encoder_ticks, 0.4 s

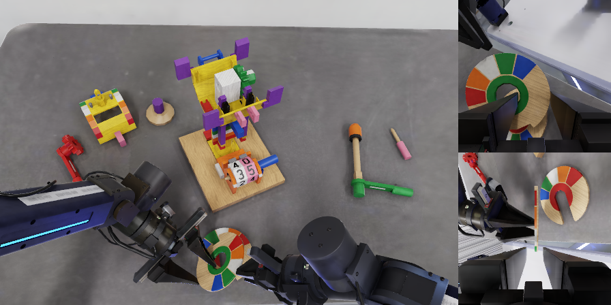R joints 55 55 30 -20 -17 -101, 121 -42 121, 13 73 -68, -23 -64 -73, 21. L joints -34 95 44 -31 55 -65, 138 32 61, -42 -72 -56, -59 68 -44, 39. Camera 8 -2 700, 51 -2 -86, 0 -100 2
2679,2671,2391,1824,1856,902,21,1663,3126,2549,1698,2669,1304,39

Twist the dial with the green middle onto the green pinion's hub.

2685,2675,2391,1822,1856,898,21,1663,3126,2549,1698,2669,1304,0
